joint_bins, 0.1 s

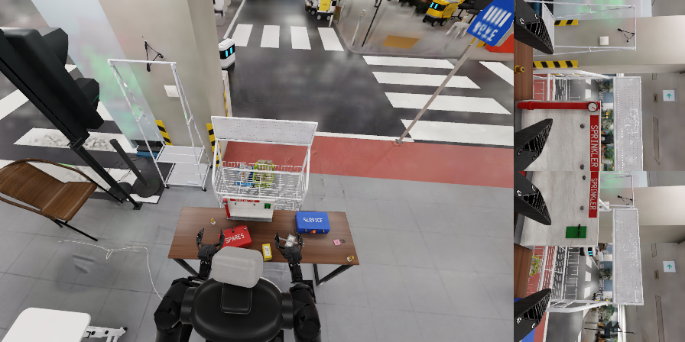R joints 42 -10 -2 -129 -9 -5 7, 413 -216 248, 98 19 2, 19 -98 2, 98. L joints 44 9 -5 -130 1 -5 10, 405 212 241, 100 1 3, 1 -100 -2, 98. Camera -45 -56 1357, 62 2 -79, 5 -100 1

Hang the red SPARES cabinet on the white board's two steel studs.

128 128 128 128 128 128 128 255 128 135 132 124 127 135 122 152
